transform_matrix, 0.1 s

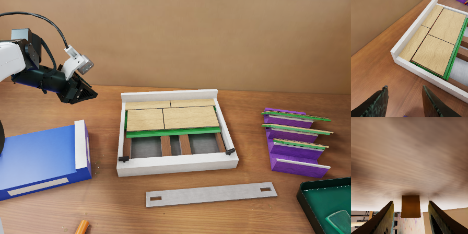R 232 -605 18, -53 -27 -81, 44 -90 0, 46. L 523 263 161, 47 -60 -65, -78 -62 0, 41. Camera -19 8 590, 72 0 -69, 3 -100 3
right matrix: 0.724 0.442 -0.529 0.232 0.354 -0.897 -0.265 -0.605 -0.592 0.005 -0.806 0.018; gripper: 0.046
left matrix: 0.401 -0.784 0.474 0.523 -0.506 -0.621 -0.599 0.263 0.764 0.001 -0.646 0.161; gripper: 0.041

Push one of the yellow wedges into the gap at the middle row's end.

right matrix: 0.724 0.442 -0.530 0.232 0.354 -0.897 -0.265 -0.605 -0.592 0.004 -0.806 0.017; gripper: 0.043
left matrix: 0.400 -0.785 0.474 0.523 -0.506 -0.620 -0.600 0.263 0.764 0.000 -0.645 0.161; gripper: 0.040
